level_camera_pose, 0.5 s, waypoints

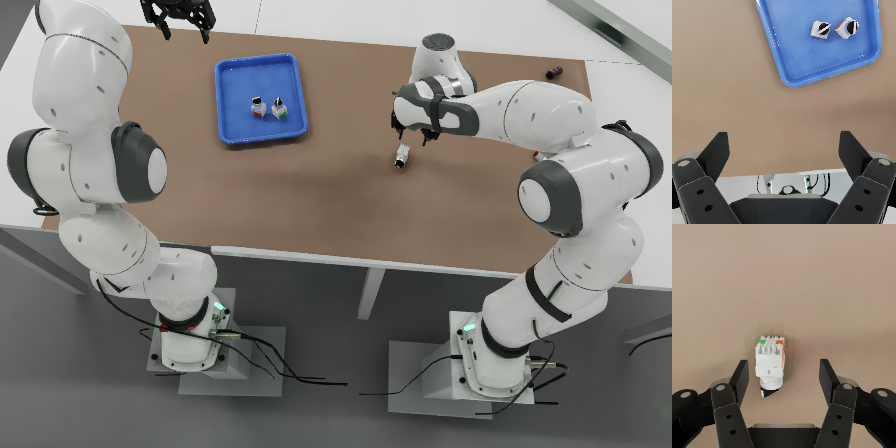R 235 1038 760, 1 100 -1, 94 -2 -35, 65. L -326 753 820, 2 100 -6, 99 -3 -15, 87. Camera 1114, 2 90 43, 100 -2 0
R559760440501600499594498465065 L419688455502600494599497485087

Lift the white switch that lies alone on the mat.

R557760440500600499593500464066
